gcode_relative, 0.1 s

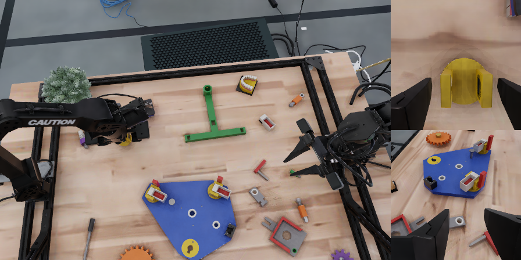R -50 -241 169, -19 82 -54, 97 23 0, 33. L 136 208 37, 25 2 -97, 2 -100 -1, 58. Camera -247 8 884, 41 -3 -91, -10 -99 -2

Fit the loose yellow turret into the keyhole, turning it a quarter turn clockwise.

T1 G91 G1 X0.0 Y0.0 Z0.0 A0.0 B0.0 C0.0 S32.7
T2 G91 G1 X0.0 Y0.0 Z0.0 A-0.1 B-0.1 C0.1 S28.5
